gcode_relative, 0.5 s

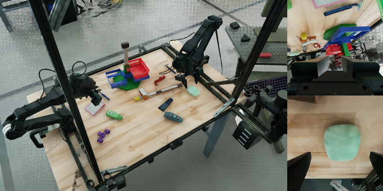R -118 -318 53, -50 3 -87, -3 -100 -1, 77. L 67 230 153, 29 -82 -49, 95 20 22, 23. Camera -791 462 1036, 57 -36 -74, -53 -85 0

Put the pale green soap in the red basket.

T1 G91 G1 X-3.8 Y-6.3 Z-7.0 A-0.3 B0.4 C1.2 S77.9
T2 G91 G1 X0.0 Y0.0 Z0.0 A0.0 B0.0 C0.0 S22.9
